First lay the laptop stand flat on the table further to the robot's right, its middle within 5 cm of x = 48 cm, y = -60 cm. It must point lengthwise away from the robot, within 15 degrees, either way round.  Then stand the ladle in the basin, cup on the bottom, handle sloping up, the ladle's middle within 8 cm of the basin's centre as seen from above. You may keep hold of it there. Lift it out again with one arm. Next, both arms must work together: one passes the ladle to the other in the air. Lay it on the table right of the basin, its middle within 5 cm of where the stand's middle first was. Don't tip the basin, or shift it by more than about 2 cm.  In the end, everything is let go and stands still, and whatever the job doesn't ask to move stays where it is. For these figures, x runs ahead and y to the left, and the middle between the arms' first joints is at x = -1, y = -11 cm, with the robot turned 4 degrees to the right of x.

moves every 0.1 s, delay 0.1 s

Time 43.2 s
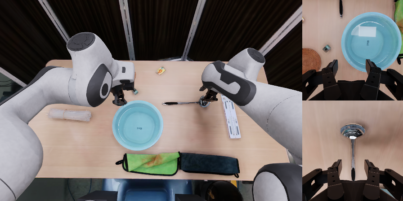C568 R563695335474597499502500400045e565570236 L470660319516599500502500400055e431557211

hold
hold
hold
hold
hold
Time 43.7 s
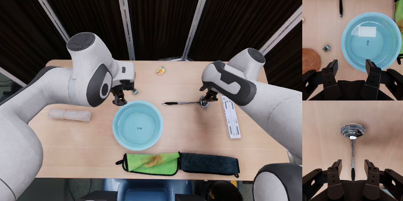C568 R563695335474597499503500400045e565570236 L470660319516599500502500400055e431557211

hold
hold
hold
hold
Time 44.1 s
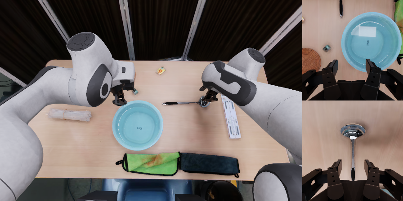C568 R563695335474597499503500400045e565570236 L470660319516599500502500400055e431557211

hold
hold
hold
hold
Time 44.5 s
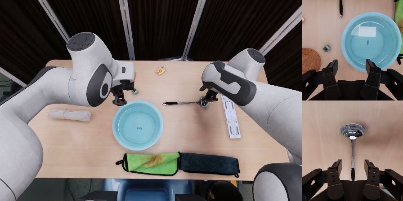C568 R563695335474597499503500400045e565570236 L470660319516599500502500400055e431557211

done
